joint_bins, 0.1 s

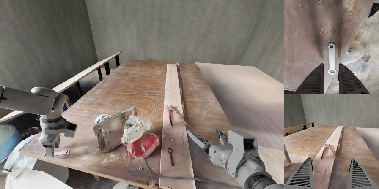R joints -142 4 8 -166 5 -25 8, 220 -247 190, 93 3 -36, 2 -100 -3, 119. L joints -50 72 155 -120 -5 54 -57, 233 488 30, -4 34 -94, -99 -12 0, 47. Base. Camera -116 26 604, 84 0 -54, -1 -100 0

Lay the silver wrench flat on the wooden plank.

128 128 128 128 128 128 128 253 129 128 128 129 128 127 129 102 128 128 128
